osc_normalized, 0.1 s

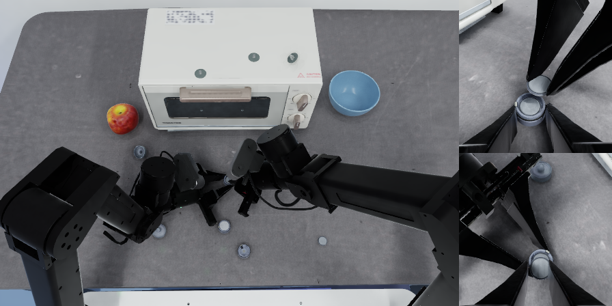R 305 8 42, 28 60 -75, 90 -43 0, 18. L 308 31 9, 38 -82 -42, -91 -42 0, 26. Camera 5 23 779, 44 0 -90, -2 -100 -1

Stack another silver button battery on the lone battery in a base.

[-0.001, 0.003, 0.001, -0.008, -0.002, 0.002, 0.69, 0.000, 0.000, 0.000, 0.000, 0.000, 0.000, 0.54]
